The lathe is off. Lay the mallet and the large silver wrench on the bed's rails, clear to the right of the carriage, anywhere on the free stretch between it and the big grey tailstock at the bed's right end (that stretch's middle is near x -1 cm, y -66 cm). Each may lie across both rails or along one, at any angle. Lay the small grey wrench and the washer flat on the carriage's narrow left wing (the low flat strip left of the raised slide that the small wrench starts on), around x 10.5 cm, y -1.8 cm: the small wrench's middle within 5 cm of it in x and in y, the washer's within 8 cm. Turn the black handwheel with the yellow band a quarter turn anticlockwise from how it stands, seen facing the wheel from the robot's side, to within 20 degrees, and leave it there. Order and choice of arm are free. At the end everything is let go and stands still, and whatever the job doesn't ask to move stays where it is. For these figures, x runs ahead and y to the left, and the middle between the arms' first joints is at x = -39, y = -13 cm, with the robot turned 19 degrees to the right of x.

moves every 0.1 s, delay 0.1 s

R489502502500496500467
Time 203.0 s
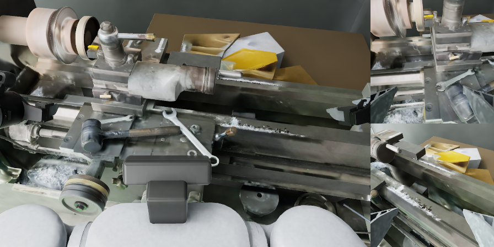C548 R592623383465559573591504541079e611610263 L419622377518559579597501477079e384606256

R478505504499492500467
R461509507498487499479
R450511509498483499500e509489523
R442512508498481499500e510489529
R441515507496481498500
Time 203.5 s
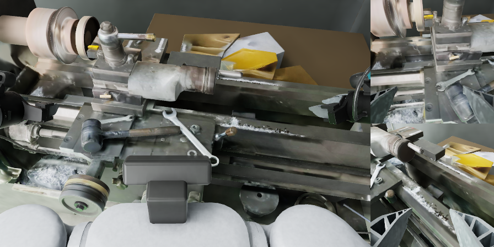C548 R576626385453560564582503557046e613608270 L419622377518559579597501477079e384606256

R439513506497480498500
R438510506498480498500
R438510505498480498500
R437510504497481497500
R437509503498481497500
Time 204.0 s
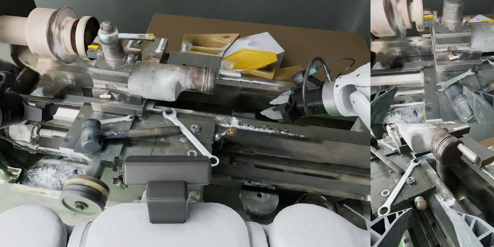C548 R548632388438565543560503580046e616608290 L419622377518559579597501477079e384606256

R437507503499481497500
R437508502498482497500
R436507501498482497500
R436507500499481497500
R437506500499482497500
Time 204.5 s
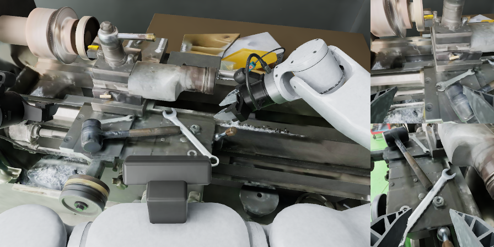C548 R518636389432571522533503594046e610610318 L419622377518559579597501477079e384606256

R437506499499482496500
R436506498500482495500
R436506497500483495500e457482549
R436506497500483495500e453477545
R438505498502484495500
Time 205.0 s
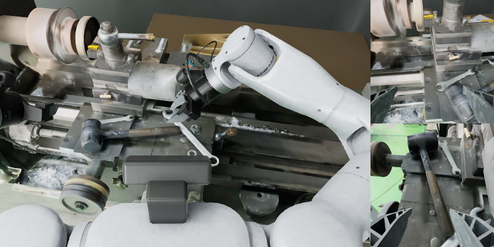C548 R488640388435576501504503600046e592608344 L419622377518559579597501477079e384606256

R437506496502484495500
R441508493501485495500
R444509493502487495500e444482522
R457510495501492497500e459488514
R470511496501497499500
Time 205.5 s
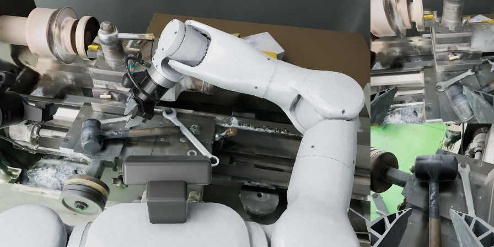C548 R460644385442581488480500598046e568600358 L419622377518559579597501477079e384606256

R485508498
R495504498
hold
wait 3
R495511501500499500500
R489521501500498500500
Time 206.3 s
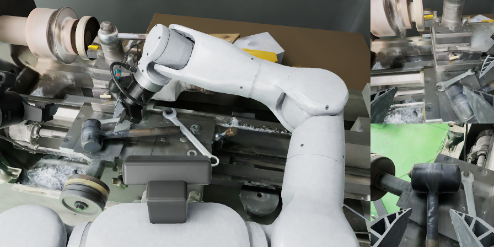C548 R454646385442581488479500598046e562601360 L419622377518559579597501477079e384606256

R489528499
R490528498
R493521498
R496515498e495501501
R498507499500499500460e497497500
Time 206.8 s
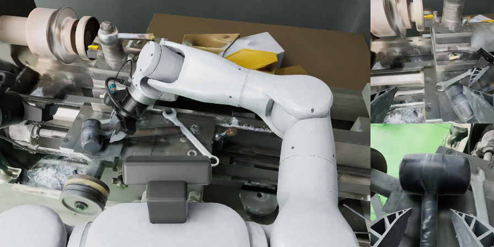C548 R450657384443581486477500597046e558605361 L419622377518559579597501477079e384606256

R501502501500499499460
R500499501500500500468
R500500501501500500479
R500500501501500500479
R500500501500500500479
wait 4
R504492499
R507484497
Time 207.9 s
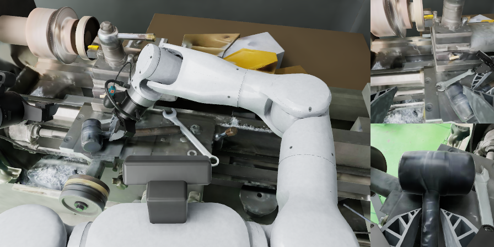C548 R450658384443581486476500597022e559605361 L419622377518559579597501477079e384606256

R523477489500505502490
R536474483499510505490
R550478483498515506490
R557483486498518506490e570503464
R560487489498519506490e568500455
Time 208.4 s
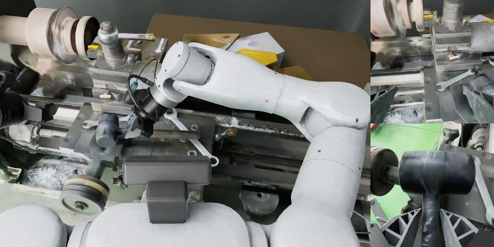C548 R465649379437578494493501600022e577605354 L419622377518559579597501477079e384606256

R563489494500520505490
R563491500501520505490
R562493502500520504490
R561497507500521503490e538499441
R560498511500522502490e531498441
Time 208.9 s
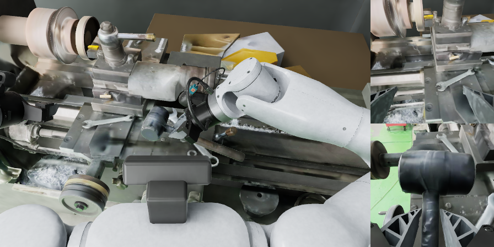C548 R495646378433573516527503596022e604607330 L419622377518559579597501477079e384606256

R560498516501522501490
R558499519501522501490
R555502521500522501490
R553505523499522500490
R551507526499522499490
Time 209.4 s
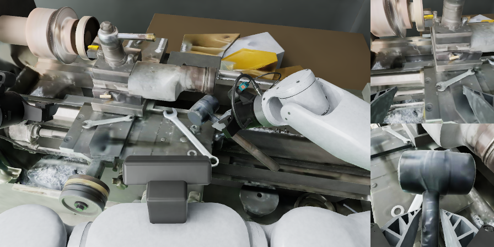C548 R523646388444572541561503579022e614608308 L419622377518559579597501477079e384606256

R550507530498522498490
R546508532497522498490
R543509534497522498490
R539511534497521498490
R536511536496521498490
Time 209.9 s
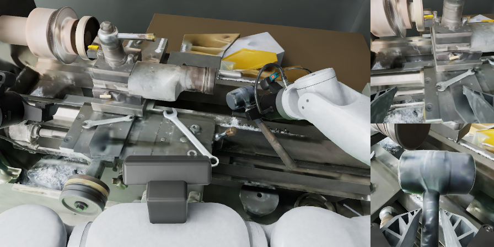C548 R547651405467576556588503548022e615609306 L419622377518559579597501477079e384606256

R534512538495522497490
R531512539495521497490
R526513538494520498490
R524514538494520498490
R519514535495516498490
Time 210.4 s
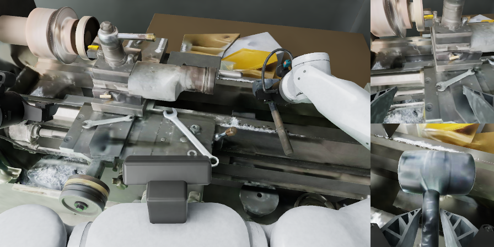C548 R565658424494582556600501510022e610608320 L419622377518559579597501477079e384606256

R514514531495513499490e482492532
R509514524497507500490e486493523
R507510520
R502509511
R500511503
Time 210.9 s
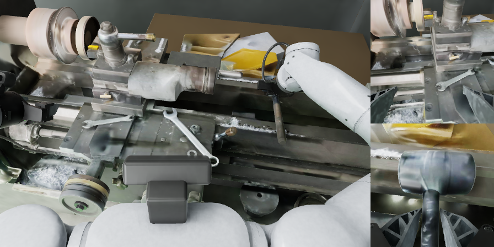C548 R572665436504585552600499494022e604606331 L419622377518559579597501477079e384606256

R498506500
R498501500
R498498501
R498498501
R498498501
R498498501
R498498501
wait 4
R500500500500501500516
R500500500500501500516
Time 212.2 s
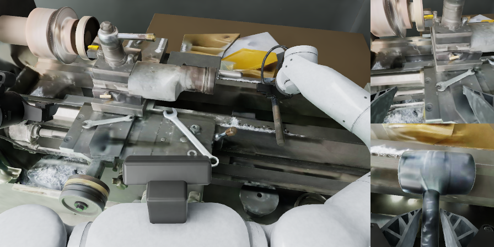C548 R572668436504585552600499494022e603607332 L419622377518559579597501477079e384606256

R500500500500500500513
R501504498
R501504498
R501503498
R501502499
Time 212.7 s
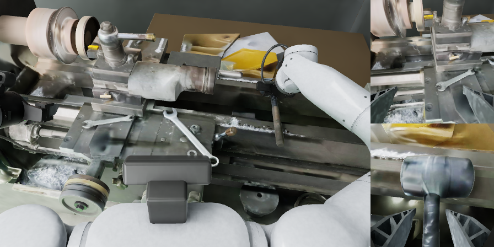C548 R571667437503585553600500494036e604607332 L419622377518559579597501477079e384606256

R500491496
R500480494
R491471489500499500500
R483469484500497500500
R466475476498492500500
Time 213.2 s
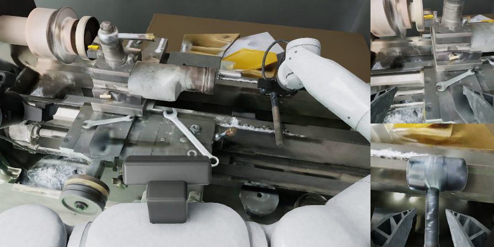C548 R570660433504586551600499494036e604605330 L419622377518559579597501477079e384606256

R456481469497488499500
R449486466496485499500
R448489466495484499500
R449490466495484499500e495483504
R448491465496484499500e493481506
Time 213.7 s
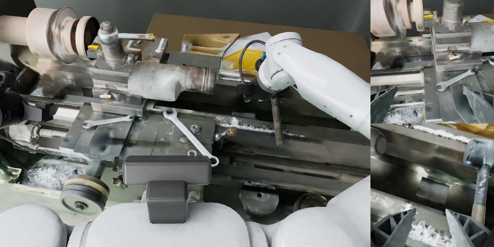C548 R548654416494590543599499516036e604600330 L419622377518559579597501477079e384606256

R450490465496483498500
R450490464496483498500
R450491464496483498500
R450491463496482498500
R455492466496484498500
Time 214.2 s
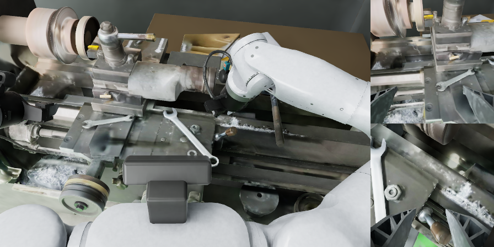C548 R524650397485594531590500543036e599593334 L419622377518559579597501477079e384606256

R460494470497486498500e481474510
R471501479499492499500e484477507
R481505487501497499500
R491504493
R496502497
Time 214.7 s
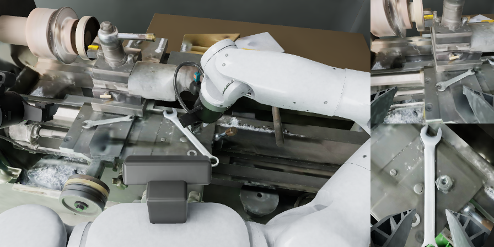C548 R509650385482595525583500556036e593585338 L419622377518559579597501477079e384606256

R499500499
hold
R498509501
R497519504
R497527502
R497529502
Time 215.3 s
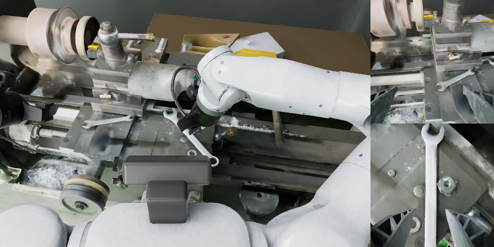C548 R508655387482595526583500556036e592587340 L419622377518559579597501477079e384606256

R497524501e496504505
R497519500e496500504
R499511501
R500507501
R500504500500500500463
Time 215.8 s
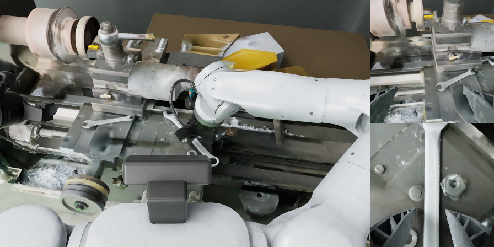C548 R507664387483595525582500557036e591589342 L419622377518559579597501477079e384606256

R500502500500500500463
R499501499500500500477
R500501499500500500481
R500501499500500500481
R500501499500500500481
R500499499
R500497499
R500498500
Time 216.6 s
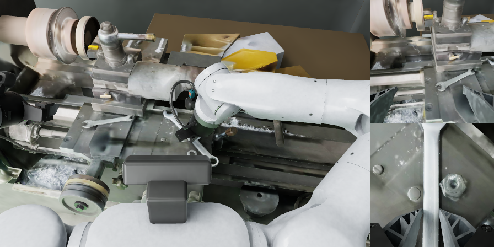C548 R507664387483595526583500556020e591589342 L419622377518559579597501477079e384606256

R500498501
R500498501
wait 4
R502489498
R504479495
R512473489497503496490
R519473484493506492490
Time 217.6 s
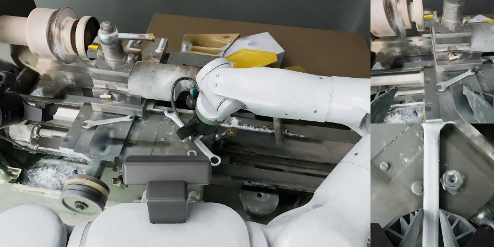C548 R509660384484596523583500556020e591585340 L419622377518559579597501477079e384606256

R520477487494506492490
R518481491497505494490e481441472
R518486491497505495490e465420458
R526482495499506493490
R534480494499508493490
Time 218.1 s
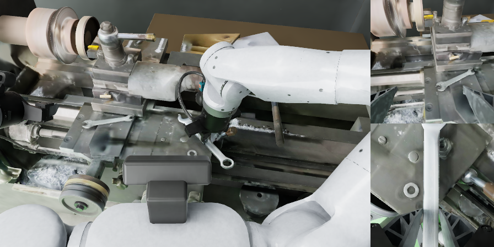C548 R517652376495599512588499548019e584564328 L419622377518559579597501477079e384606256

R538481489498510494490e461454449
R551480491499512494490e481471452
R560480494500513495490
R561485501501514499490
R560490507502514502490e519505474
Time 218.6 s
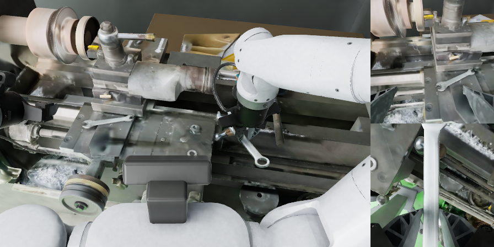C548 R540644372505600508595493531019e575548307 L419622377518559579597501477079e384606256

R559495517504514503490e517507483
R558496523505514502490
R554501529506512503490
R552505533506511503490
R549511538506511504490e513513516
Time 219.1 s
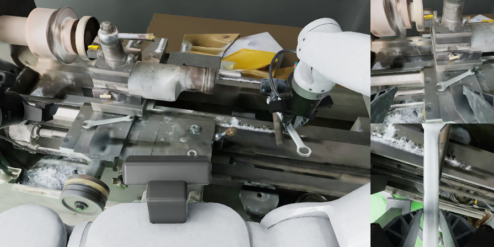C548 R569642382505599514599494510019e586553302 L419622377518559579597501477079e384606256

R547515540506511503490e507511522
R547518541506510501490
R543522543506509502490
R537528542506508502490e505519534
R533531541505507501490e499518537
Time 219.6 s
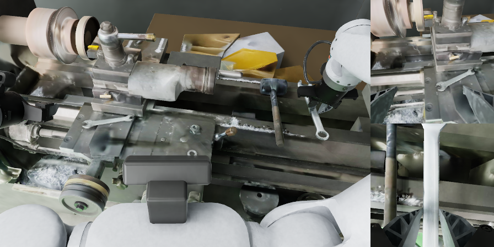C548 R591650404503597525600499493019e593562313 L419622377518559579597501477079e384606256

R528534532503505500490
R521535527503505500490
R512533515501503500490
R507530508
R503521504
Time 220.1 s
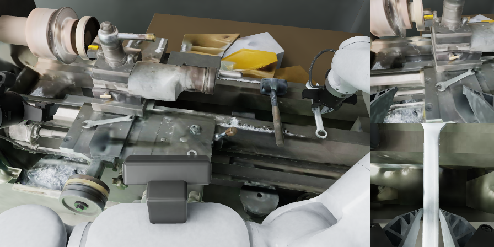C548 R601665417505595530599500485019e593570326 L419622377518559579597501477079e384606256

R502514502e496502508
R500506502e495498505
R501502501
hold
hold
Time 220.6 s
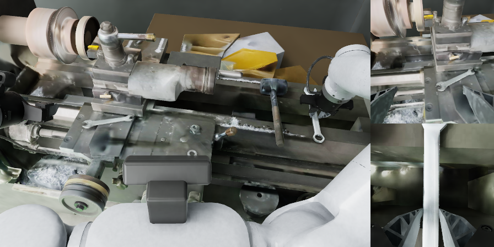C548 R601670418505595530599500485020e592572329 L419622377518559579597501477079e383606257

hold
R501500501501500500517 L505506505500504500467
R501500500501500500517 L510512511500508500467
R500500499500500500514 L515520517499515500479
L517524520499520500500e490492528
R500490496 L516524520497522501500e489492534
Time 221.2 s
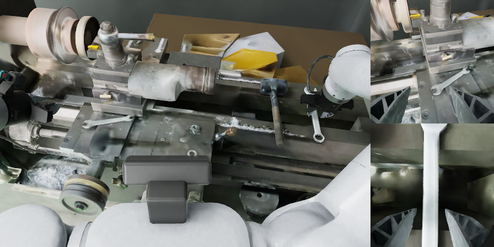C548 R602670418505595531599500485035e592571328 L423627383529558576592503462047e381607262

R499480494 L512524518495523502500
R499466482e498478476 L511518517496524502500
R499458470e498472463 L509516516495523503500
R499455465 L508513514495523504500
R498457465 L508511514495524504500
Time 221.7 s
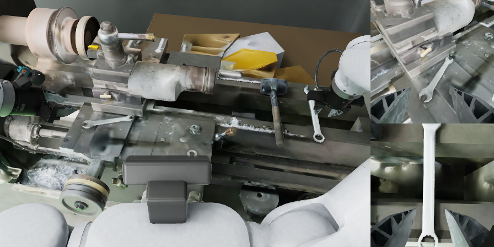C548 R602658408505595529599500485035e591564319 L429637390554566553568503427046e377607283

R498466472 L507510513494524506500
R499473480e488481475 L508510512494524508500
R500486490e486485490 L509508513496523508500
R501493497 L508510513496521508500
R500499499 L508515512497514506500
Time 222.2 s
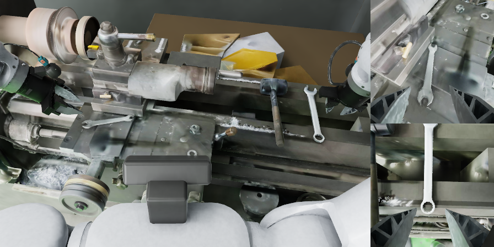C548 R601645398505595531599500485035e589556306 L431643395559578520531501405046e379612308

L510517511499508503500
Re492494504 L505512505499503501500
Re491494504 L502505501e501496502
Le500495500
hold
